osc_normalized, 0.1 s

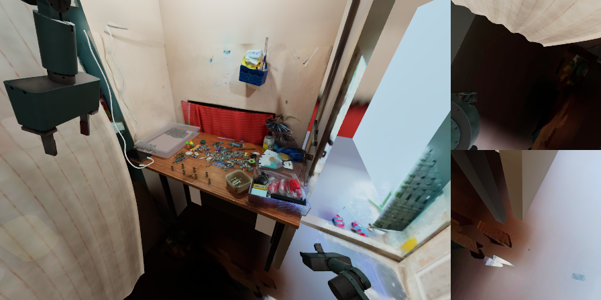R 598 -408 -308, 58 -2 -81, 0 -100 2, 86. L 580 374 315, 0 40 -92, 100 0 0, 86. Base. Head 0 32. Camera 252 0 489, 85 0 -53, 0 -100 0

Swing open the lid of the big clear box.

[0.000, 0.000, 0.000, 0.000, 0.000, 0.000, -1.00, 0.000, 0.000, 0.000, 0.000, 0.000, 0.000, -1.00, 0.029, 0.010, -0.010, 0.000, 0.000]
